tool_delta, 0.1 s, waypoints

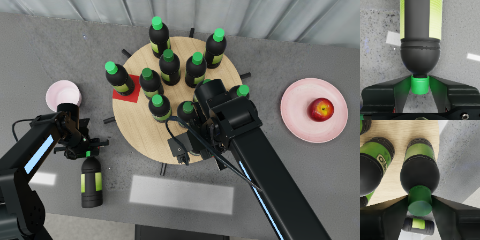R 46 633 58, -25 96 -11, 35 -1 -93, 28. L -314 821 28, 4 96 -27, -99 0 -12, 29. Camera 853, -1 98 18, 100 1 0

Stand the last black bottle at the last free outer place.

R500501493500500498529 L505530496506501480494
